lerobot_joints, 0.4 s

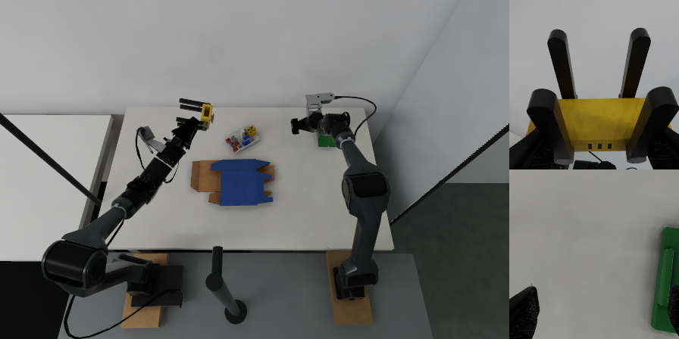R joints 5 119 -92 9 40 -12, 528 -204 93, 45 12 -89, 19 -98 -4, 93. L joints -15 72 -32 25 -52 -89, 346 154 330, 81 -55 22, -38 -21 90, 68. Camera -160 -27 1014, 48 1 -88, 3 -100 0
{"right_j1.pos": 4.5, "right_j2.pos": 118.9, "right_j3.pos": -91.6, "right_j4.pos": 8.9, "right_j5.pos": 39.9, "right_j6.pos": -12.2, "right_grip.pos": 99, "left_j1.pos": -15.0, "left_j2.pos": 71.7, "left_j3.pos": -32.3, "left_j4.pos": 25.0, "left_j5.pos": -52.1, "left_j6.pos": -88.7, "left_grip.pos": 72}

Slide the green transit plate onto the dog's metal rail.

{"right_j1.pos": -1.3, "right_j2.pos": 118.9, "right_j3.pos": -90.4, "right_j4.pos": 6.2, "right_j5.pos": 37.2, "right_j6.pos": -10.3, "right_grip.pos": 100, "left_j1.pos": -15.0, "left_j2.pos": 71.7, "left_j3.pos": -32.3, "left_j4.pos": 25.0, "left_j5.pos": -52.1, "left_j6.pos": -88.7, "left_grip.pos": 43}
